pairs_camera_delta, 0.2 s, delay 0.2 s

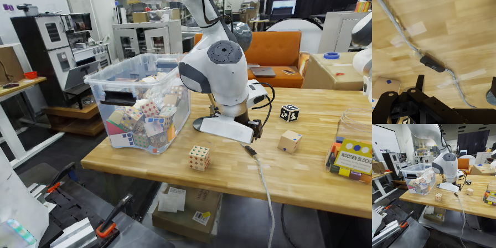R 175 43 697, 28 57 77, -85 -22 47, 87. Camera 485, -6 -87 -49

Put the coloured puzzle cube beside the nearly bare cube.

position x=-88 y=+15 z=-23 rotation rx=-0.4 ry=-3.3 rz=-2.7 grip=+1
